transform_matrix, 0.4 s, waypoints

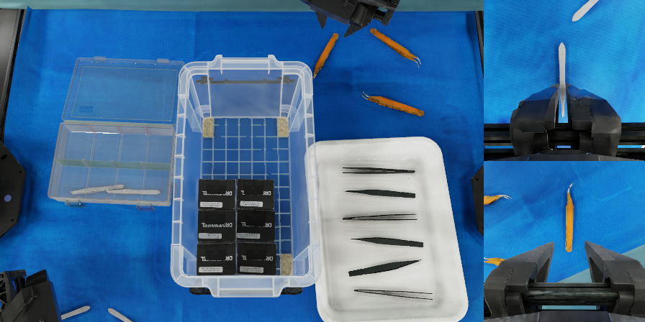R 290 -144 84, -17 9 -98, 46 89 0, 36. L -186 288 21, 12 -33 -94, -93 -36 1, 6. Camera -163 -2 766, 30 2 -95, 2 -100 -1
right matrix: -0.874 0.456 -0.170 0.290 0.448 0.890 0.086 -0.144 0.190 -0.001 -0.982 0.084; gripper: 0.036
left matrix: 0.345 -0.931 0.116 -0.186 -0.872 -0.364 -0.329 0.288 0.348 0.012 -0.937 0.021; gripper: 0.006

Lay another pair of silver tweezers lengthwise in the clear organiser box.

right matrix: -0.874 0.455 -0.170 0.290 0.447 0.890 0.085 -0.144 0.190 -0.002 -0.982 0.084; gripper: 0.035
left matrix: 0.269 -0.953 0.139 -0.128 -0.896 -0.300 -0.327 0.271 0.353 -0.036 -0.935 0.062; gripper: 0.000
